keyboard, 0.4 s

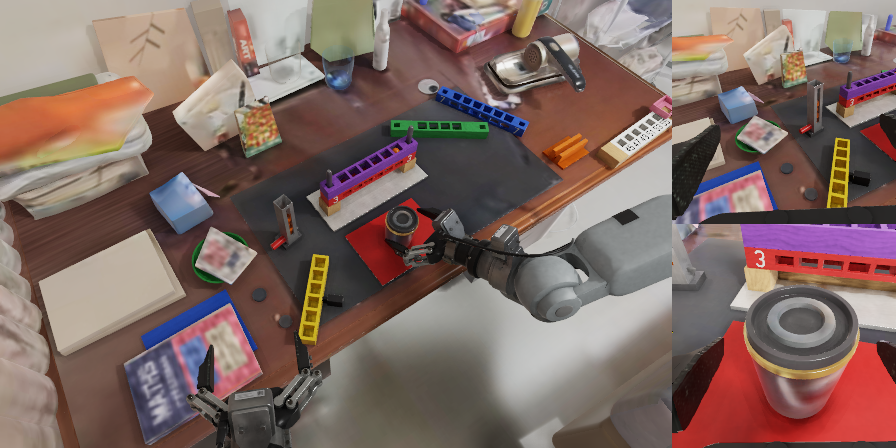R 124 750 451, -66 41 63, 69 0 72, 100. L -109 542 163, -18 28 94, 98 1 18, 100. Camera 814, -1 86 52, 100 1 0

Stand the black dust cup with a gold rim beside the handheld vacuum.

R> a2 f2 w3 x41
